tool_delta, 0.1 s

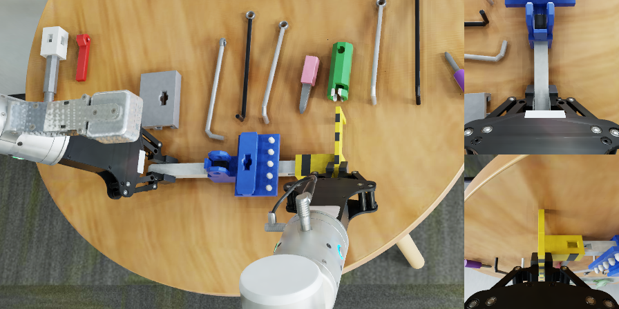R -92 677 194, 5 77 64, -100 1 7, 5. L -297 697 223, 51 86 -4, -8 1 -100, 14. Camera 715, -28 91 31, 96 29 0

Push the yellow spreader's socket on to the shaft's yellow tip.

R501505499500500500495 L501501500500500500486
